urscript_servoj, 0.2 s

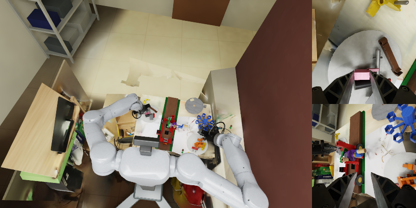R joints -7 26 -17 -119 115 44 8, 285 -320 198, 43 53 -73, -9 -78 -62, 23. L joints 28 -56 -1 -75 -154 18 51, 472 75 27, 15 -28 -95, 43 -84 32, 25. Camera -155 -47 1355, 48 3 -88, 10 -99 2
servoj([-0.1288, 0.4534, -0.2984, -2.0827, 2.0136, 0.7715, 0.1381]) # right
rq_move(183) # right
servoj([0.4816, -0.9768, -0.0163, -1.3137, -2.6923, 0.3070, 0.8854]) # left
rq_move(177) # left

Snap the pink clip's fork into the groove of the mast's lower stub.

rq_move(182) # right
servoj([0.4554, -0.9738, -0.0266, -1.3207, -2.7123, 0.3148, 0.9117]) # left
rq_move(255) # left
